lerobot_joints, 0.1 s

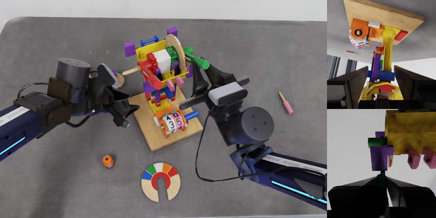R joints 32 86 33 68 7 -2, 375 -89 281, 88 42 24, -43 90 1, 18. L joints -23 85 57 -14 24 15, 348 75 158, 44 -64 -63, 77 62 -10, 45. Camera 8 -2 700, 51 -2 -86, 0 -100 2
{"right_j1.pos": 32.2, "right_j2.pos": 85.9, "right_j3.pos": 32.8, "right_j4.pos": 68.5, "right_j5.pos": 6.9, "right_j6.pos": -2.0, "right_grip.pos": 20, "left_j1.pos": -22.8, "left_j2.pos": 84.6, "left_j3.pos": 57.2, "left_j4.pos": -14.2, "left_j5.pos": 24.2, "left_j6.pos": 15.1, "left_grip.pos": 51}

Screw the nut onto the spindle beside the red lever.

{"right_j1.pos": 32.2, "right_j2.pos": 85.9, "right_j3.pos": 32.8, "right_j4.pos": 68.5, "right_j5.pos": 6.9, "right_j6.pos": -2.0, "right_grip.pos": 0, "left_j1.pos": -24.8, "left_j2.pos": 85.1, "left_j3.pos": 59.8, "left_j4.pos": -23.2, "left_j5.pos": 19.6, "left_j6.pos": 9.3, "left_grip.pos": 52}
